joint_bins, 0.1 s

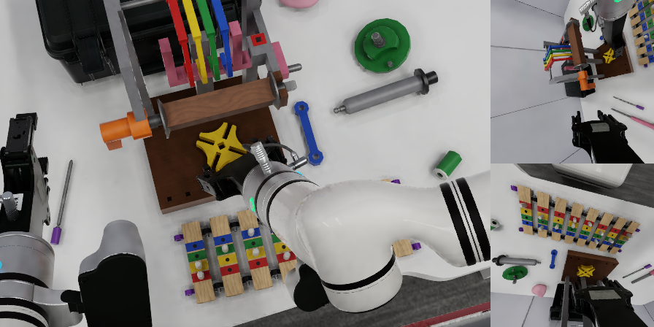R joints 53 122 -157 -73 7 65 267, 370 9 90, 58 13 -81, -26 97 -3, 60. L joints 31 -129 113 120 173 34 -75, 382 203 234, 87 -8 -48, -47 14 -87, 50. Camera 110 69 822, 32 -9 -94, -27 -96 0

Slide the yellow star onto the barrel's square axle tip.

128 128 129 130 129 126 128 253 128 128 128 128 128 128 128 202
